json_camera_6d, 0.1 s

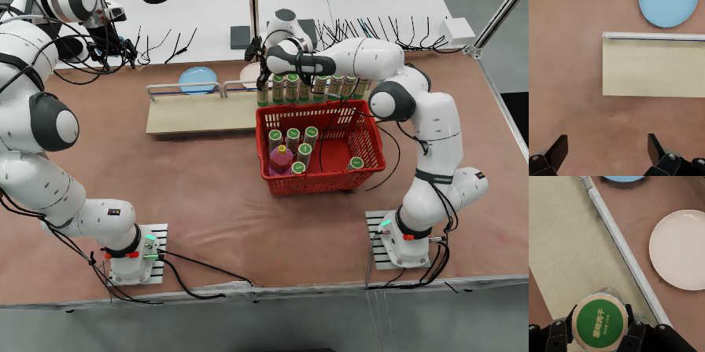R -8 -403 1274, -23 36 90, 43 -80 43, 54. L -518 -390 1055, 3 52 85, 100 -8 2, 89. Camera 1165, -2 -44 -90
{"right": {"position": [-0.008, -0.403, 1.274], "rotation": [-0.874, -0.485, -0.024, 0.429, -0.795, 0.428], "gripper": 0.054}, "left": {"position": [-0.518, -0.390, 1.055], "rotation": [-0.074, -0.852, 0.519, 0.997, -0.077, 0.015], "gripper": 0.089}}

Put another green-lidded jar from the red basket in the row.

{"right": {"position": [-0.001, -0.418, 1.291], "rotation": [-0.868, -0.497, -0.024, 0.451, -0.806, 0.383], "gripper": 0.013}, "left": {"position": [-0.518, -0.390, 1.055], "rotation": [-0.074, -0.852, 0.519, 0.997, -0.077, 0.015], "gripper": 0.089}}
